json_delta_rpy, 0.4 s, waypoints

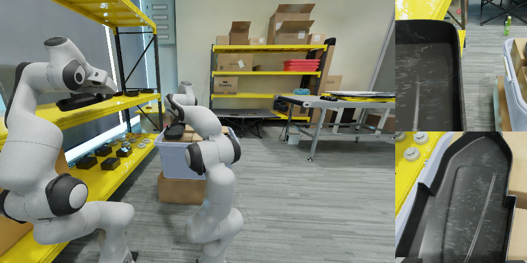R 523 9 676, 43 28 -86, 29 -94 -17, 49. L 217 330 862, 71 11 -70, 10 -99 -5, 14. Camera -520 -225 943, 94 9 -32, 10 -100 0

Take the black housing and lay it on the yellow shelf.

{"right": {"position": {"x": 12.5, "y": 16.6, "z": -12.0}, "rotation": {"roll": 0.4, "pitch": -0.4, "yaw": -14.8}, "grip": 0.65}, "left": {"position": {"x": -20.2, "y": 141.3, "z": 6.1}, "rotation": {"roll": -0.3, "pitch": 1.8, "yaw": 32.5}, "grip": 0.00}}
